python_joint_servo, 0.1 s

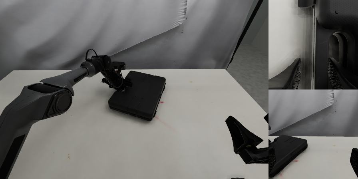R joints 14 2 0 3 6 0, 186 -278 228, 99 13 -3, 13 -99 -8, 100. L joints -21 151 -133 -10 56 5, 548 63 15, 32 -25 -91, -38 -92 12, 36. Camera 14 -10 489, 74 1 -67, -1 -100 -2
right.servo_j([0.248, 0.034, 0.004, 0.059, 0.104, -0.002])
right.gripper.move(0.100)
left.servo_j([-0.366, 2.632, -2.319, -0.182, 0.982, 0.092])
left.gripper.move(0.036)

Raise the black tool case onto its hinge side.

left.servo_j([-0.371, 2.661, -2.342, -0.185, 0.973, 0.101])
